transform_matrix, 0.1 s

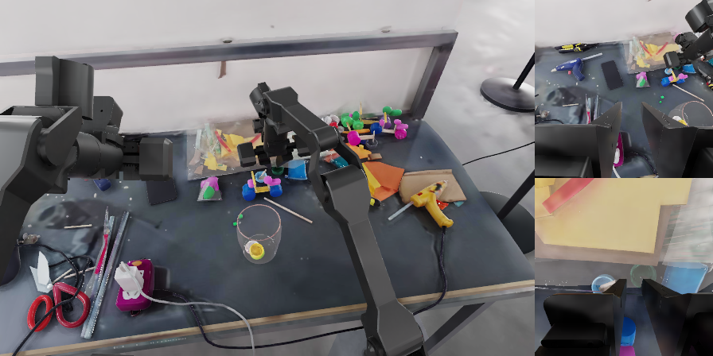R 513 -97 28, 19 1 -98, 10 -100 1, 16. L 294 181 295, 65 -11 -76, -16 -99 1, 22. Camera -132 3 699, 66 -9 -74, -13 -99 0
right matrix: 0.977 0.096 0.191 0.513 0.096 -0.995 0.006 -0.097 0.191 0.012 -0.981 0.028; gripper: 0.016
left matrix: 0.746 -0.156 0.647 0.294 -0.114 -0.988 -0.106 0.181 0.656 0.005 -0.755 0.295; gripper: 0.022

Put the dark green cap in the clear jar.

right matrix: 0.976 0.101 0.195 0.516 0.100 -0.995 0.013 -0.096 0.195 0.007 -0.981 0.015; gripper: 0.017
left matrix: 0.746 -0.156 0.648 0.294 -0.115 -0.988 -0.106 0.181 0.656 0.005 -0.754 0.295
